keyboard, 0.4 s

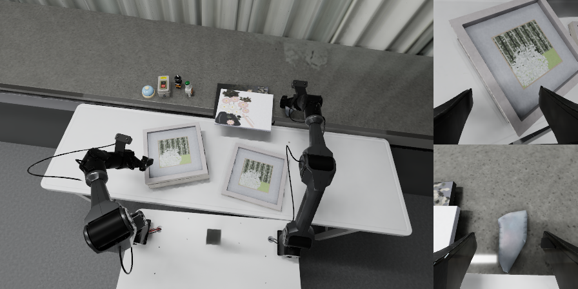R 367 850 664, 6 78 63, 99 2 -12, 76. L -278 847 375, 37 82 43, 91 -22 -36, 85. Camera 1001, 2 89 46, 100 -2 0

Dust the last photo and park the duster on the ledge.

R> w1 x1 L> x1
